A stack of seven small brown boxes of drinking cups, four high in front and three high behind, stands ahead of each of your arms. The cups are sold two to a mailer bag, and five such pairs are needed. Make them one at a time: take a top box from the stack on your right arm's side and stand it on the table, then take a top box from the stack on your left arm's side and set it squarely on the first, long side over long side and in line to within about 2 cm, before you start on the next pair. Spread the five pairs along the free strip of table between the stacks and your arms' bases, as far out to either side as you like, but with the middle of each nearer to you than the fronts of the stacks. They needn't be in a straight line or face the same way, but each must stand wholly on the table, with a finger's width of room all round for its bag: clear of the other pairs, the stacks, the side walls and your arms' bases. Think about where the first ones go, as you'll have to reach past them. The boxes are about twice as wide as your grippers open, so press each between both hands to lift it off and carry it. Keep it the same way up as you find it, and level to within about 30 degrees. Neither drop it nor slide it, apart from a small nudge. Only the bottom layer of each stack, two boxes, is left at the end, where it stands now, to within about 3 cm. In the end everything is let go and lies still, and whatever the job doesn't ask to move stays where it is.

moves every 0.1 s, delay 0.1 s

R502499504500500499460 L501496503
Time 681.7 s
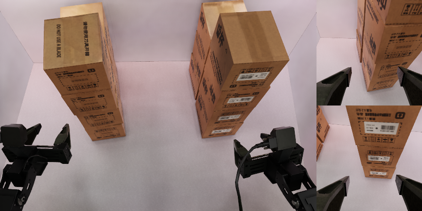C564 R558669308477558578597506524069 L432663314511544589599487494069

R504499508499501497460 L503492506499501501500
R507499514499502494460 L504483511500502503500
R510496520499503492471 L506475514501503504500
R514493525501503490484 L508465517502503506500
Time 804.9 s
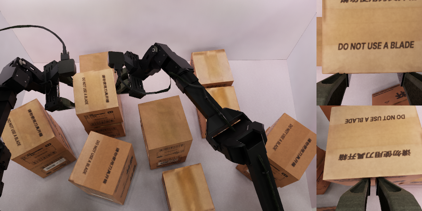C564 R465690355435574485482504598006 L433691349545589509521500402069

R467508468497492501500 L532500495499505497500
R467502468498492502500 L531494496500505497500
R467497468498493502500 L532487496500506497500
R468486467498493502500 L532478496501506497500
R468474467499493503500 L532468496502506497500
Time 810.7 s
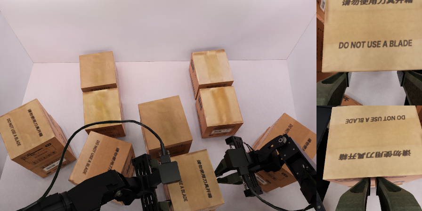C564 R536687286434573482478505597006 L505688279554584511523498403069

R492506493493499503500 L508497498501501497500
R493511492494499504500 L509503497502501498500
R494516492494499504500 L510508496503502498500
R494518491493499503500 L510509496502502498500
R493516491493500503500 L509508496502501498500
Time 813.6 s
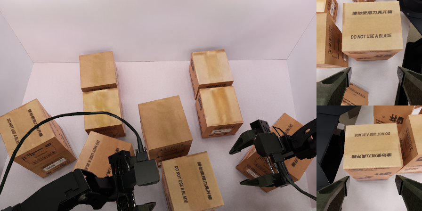C564 R546666288433573483478502597068 L494667275556582512522499402069

R500502501
hold
hold
hold
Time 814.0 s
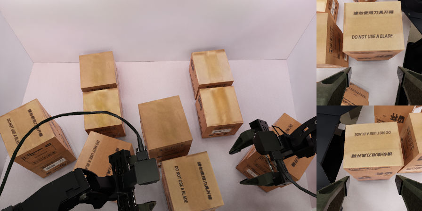C564 R546667288433572482478504597068 L494667276556582512523499403069

hold
hold
hold
hold
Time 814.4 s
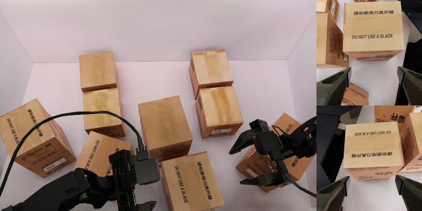C564 R546667288433572482478504597068 L494667276556582512523499403069

hold
hold
hold
hold
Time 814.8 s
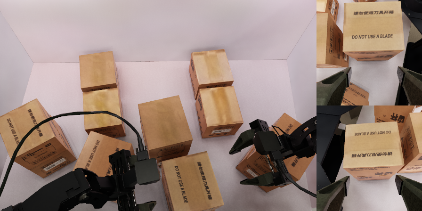C564 R546667288433572482478504597068 L494667276556582512523499403069

hold
hold
hold
hold
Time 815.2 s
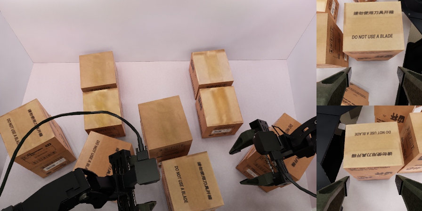C564 R546667288433572482478504597068 L494667276556582512523499403069

done
